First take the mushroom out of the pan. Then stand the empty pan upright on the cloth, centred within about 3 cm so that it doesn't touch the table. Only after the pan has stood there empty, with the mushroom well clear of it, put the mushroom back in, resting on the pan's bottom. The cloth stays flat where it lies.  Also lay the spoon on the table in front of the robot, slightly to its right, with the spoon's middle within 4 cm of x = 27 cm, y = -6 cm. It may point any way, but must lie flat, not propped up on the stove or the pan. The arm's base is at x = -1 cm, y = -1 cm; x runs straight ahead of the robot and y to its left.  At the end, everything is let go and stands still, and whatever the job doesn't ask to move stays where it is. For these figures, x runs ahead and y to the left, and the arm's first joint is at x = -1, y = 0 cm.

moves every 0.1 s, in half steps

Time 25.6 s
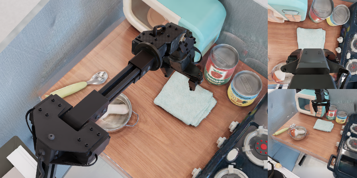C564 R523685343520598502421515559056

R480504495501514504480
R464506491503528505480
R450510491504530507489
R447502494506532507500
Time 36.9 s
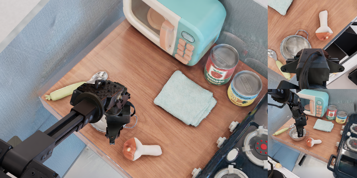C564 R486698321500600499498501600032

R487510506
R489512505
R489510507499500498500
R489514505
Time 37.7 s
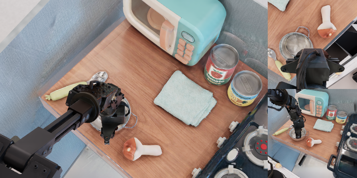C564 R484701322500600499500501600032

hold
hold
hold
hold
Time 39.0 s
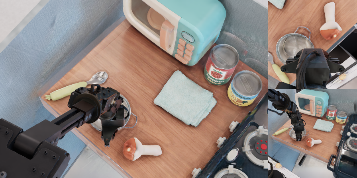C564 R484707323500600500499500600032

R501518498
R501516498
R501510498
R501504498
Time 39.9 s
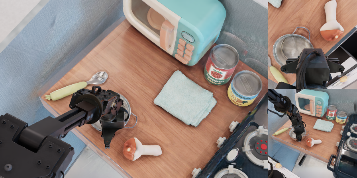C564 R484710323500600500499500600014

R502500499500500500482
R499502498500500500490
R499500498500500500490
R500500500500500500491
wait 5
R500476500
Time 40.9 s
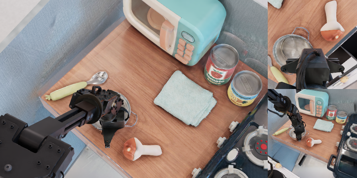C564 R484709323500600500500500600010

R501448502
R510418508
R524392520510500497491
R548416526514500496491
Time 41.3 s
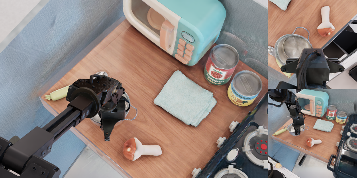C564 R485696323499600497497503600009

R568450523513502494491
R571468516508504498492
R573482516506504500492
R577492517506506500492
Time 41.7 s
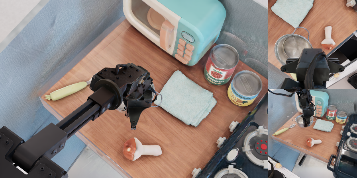C564 R499690327501600502496498600009

R578494514504506501492
R576496515504504501492
R576496515506504500492
R576496515506504500492
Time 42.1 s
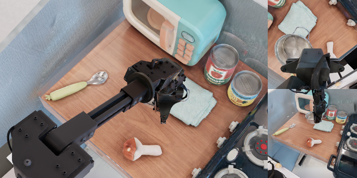C564 R513690330500600504496496600009

R574506515506504500492
R574516513506504500492
R569522511504504501492
R543532507
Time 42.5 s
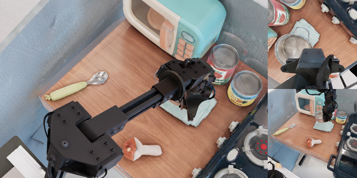C564 R526695333500600506497494600009

R521536503
R511534503
R509526502
R509518502
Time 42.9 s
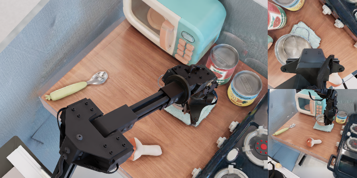C564 R528702333500600506497494600009

R507514502
R505512503
R504510501
R504508501
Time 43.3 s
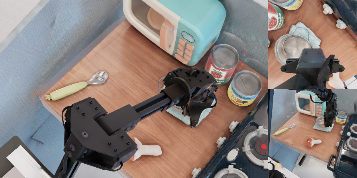C564 R528705333500600506497494600009

R504510501
R504510501
R505502503
R504498501
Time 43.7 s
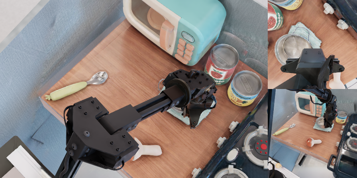C564 R528707333500600506497494600009

R504498501
R504498501
R504498501
R504496501
R504498501
hold
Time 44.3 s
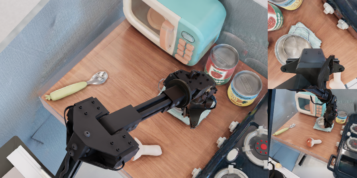C564 R528707333500600507498493600009

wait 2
R500498500502500499522
R500500500502500499522
R500498500500500500516
hold
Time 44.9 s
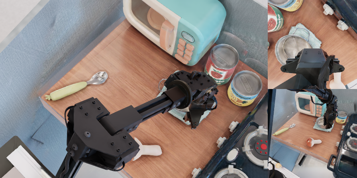C564 R529707333500600508498492600029

hold
hold
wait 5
R500478500500500500515
R501454502500500500515
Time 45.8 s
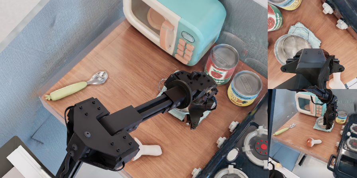C564 R528706333498600506498494600039

R481442482499500498508
R462432465499500496500
R448454452495500497500
R448480452
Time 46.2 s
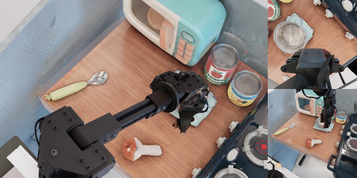C564 R520696326498600505499495600043

R453492457496500499500
R459494461495500497500
R464496466
R468498471497498497500
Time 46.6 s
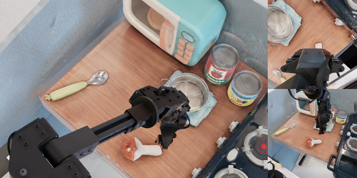C564 R511696318498600502500498600043

R475498476
R483498484
R489504489498500499500
R491508490
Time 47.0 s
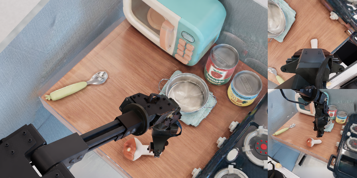C564 R508697314498600501500499600043

R492510492
R494508493
R494508491497498497500
R494508491
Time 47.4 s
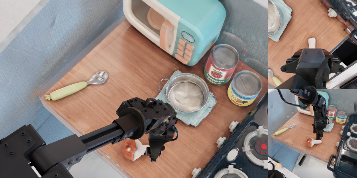C564 R506699312498600500500500600043

R494508493
R497502497
hold
hold
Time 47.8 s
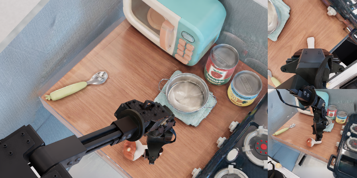C564 R506700312498600500500500600043

hold
hold
hold
hold
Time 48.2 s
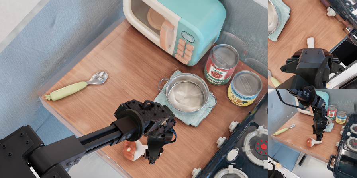C564 R506700312499600500500500600043

hold
R495518505
R494534508
R493540506
R494540502
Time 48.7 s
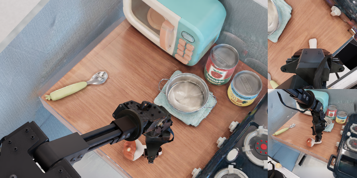C564 R506704313501600502500498600043

R496532499
R496526499
R496522499
R496520499
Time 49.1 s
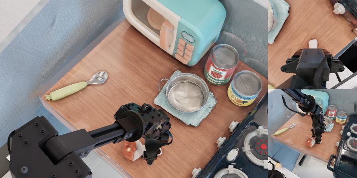C564 R506708314501600501500499600043

R498520499
R499520498
R498520499
R498514499
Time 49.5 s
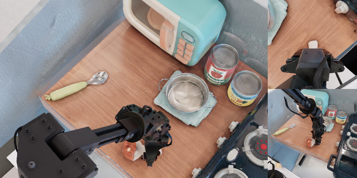C564 R506711314501600501500499600043

R498510499
R498506499
R498506499
R498506499
R498504501
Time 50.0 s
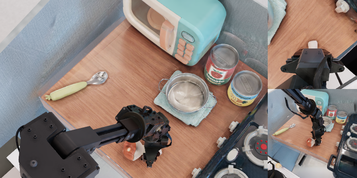C564 R505711313501600501500499600043

hold
R500502500498500501460
R500500500500500500460
R500500500500500500471
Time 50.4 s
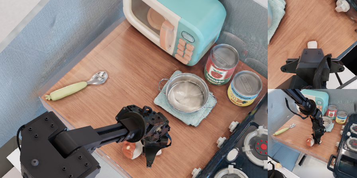C564 R505712313500600500500500600014

R500500500500500500487
R500500500500500500487
R500500500500500500487
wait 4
R500474500
R502450499
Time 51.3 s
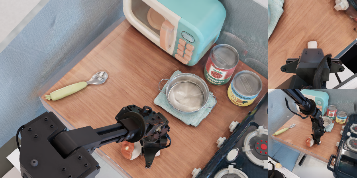C564 R504711312498600498500502600013

R515424517
R530406535
R542432551505500495490
R546464556
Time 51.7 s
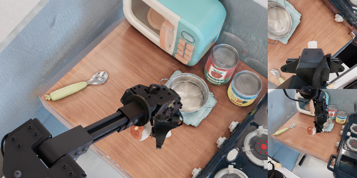C564 R511696320500600501500499600013

R544480555
R541494553
R544498555
R544500555
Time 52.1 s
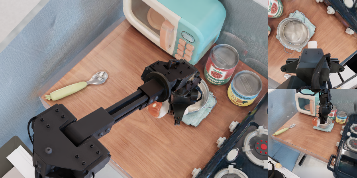C564 R520694331501600501499499600013

R539502552
R535504545
R529502540
R523504531
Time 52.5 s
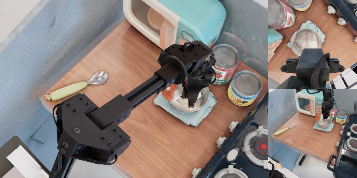C564 R527694340501600501499499600013

R516502523
R512508515
R509512512
R506512509
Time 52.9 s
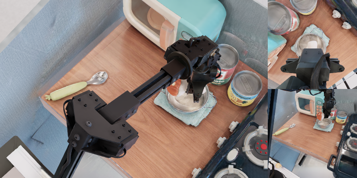C564 R529696343501600501499499600013

R505510509
R506510509
R505510509
R505508509
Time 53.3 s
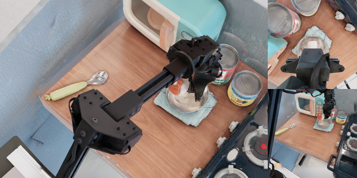C564 R531698344501600501499499600013

R503504505
hold
hold
hold
hold
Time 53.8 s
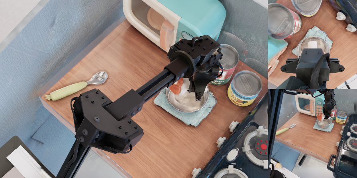C564 R531698345500600500499500600013

hold
hold
R502516499
R502532499
R502536499
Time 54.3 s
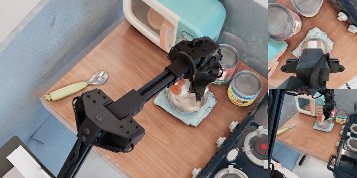C564 R531701345501600501499499600013

R501530498
R499526498
R499522496
R499520496
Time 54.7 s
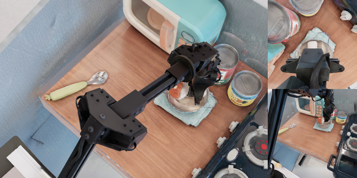C564 R531705345500600500499500600013

R499520498
R501518498
R501520496
R499514498
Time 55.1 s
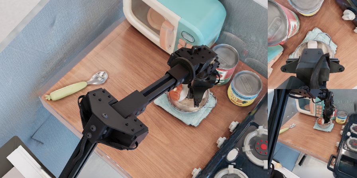C564 R531708345500600500499500600013

R499508498
R499504498
R499504498
hold
hold
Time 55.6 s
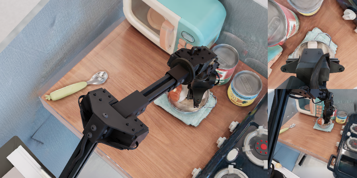C564 R531708345500600500499500600013

hold
hold
R500502500500500500519
R502500499500500500519
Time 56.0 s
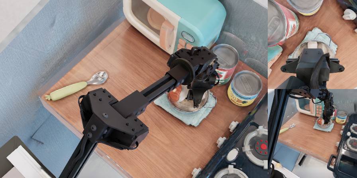C564 R531709345501600500499500600023

R499500498498500501514
R501502498
hold
hold
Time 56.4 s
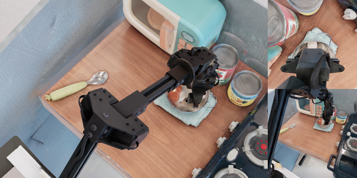C564 R531709345500600500499500600031

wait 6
R501474502500500500510
R503448503500500500510
R484422508501496498505
R464406512503490497500
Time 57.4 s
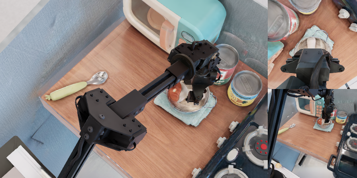C564 R529701345498600498498502600040

R442428514505488497500
R427464513503488497500
R422482510500488500500
R423486512502486499500
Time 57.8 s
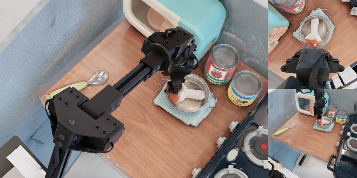C564 R516694346498600498490502600040

R423488512503488497500
R423490508504488499500
R422490508502486499500
R422490508501488498500
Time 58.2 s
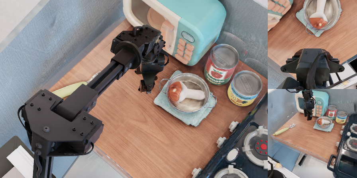C564 R501694347499600498484502599040

R422492510501488498500
R422492510502486499500
R422492508504486499500
R423492508504488499500
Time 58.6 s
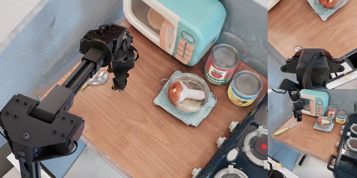C564 R486694348499600498476502597040

R422492508502488499500
R422494508502486499500
R422496508502486499500
R427506507502488499500
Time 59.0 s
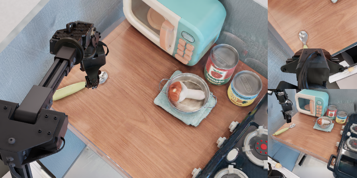C564 R472694349499600498470502595040

R437518504504488499500
R449518503502490499500
R459516503500492500500
R476510502502494499500
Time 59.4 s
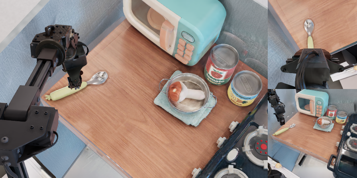C564 R463697350500600500464500593040

R487514499
R493520498500496500500
R493520498
R494518500498496501500
